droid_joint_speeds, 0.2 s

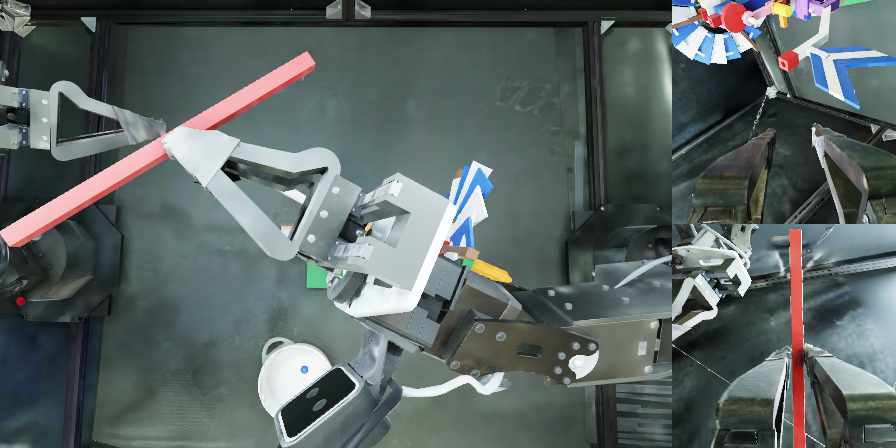R joints 5 -2 1 -111 32 23, 55 70 499, 40 89 21, -1 -22 97, 8. L joints 40 -36 23 -36 60 152, 112 163 361, 1 -81 -58, 31 56 -77, 25. Camera 2 -4 694, 9 2 -100, 1 -100 -2

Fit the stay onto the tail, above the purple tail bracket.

[0.22, 0.03, 0.03, 0.26, 0.36, -0.40, 1.00, 0.00, 0.00, 0.00, 0.00, 0.00, 0.00, 0.58]
